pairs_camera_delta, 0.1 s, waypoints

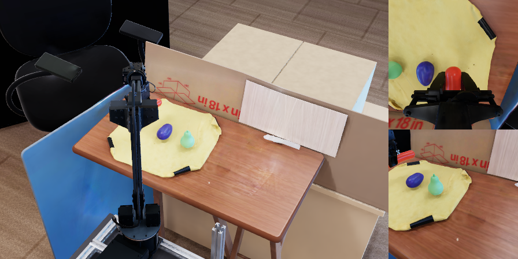R -152 -41 1410, 1 76 66, -91 -26 32, 24. Camera 987, 0 -75 -67

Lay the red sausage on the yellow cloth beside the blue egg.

position x=-20 y=+22 z=+20 rotation rx=+0.2 ry=+2.6 rz=+3.0 grip=-7
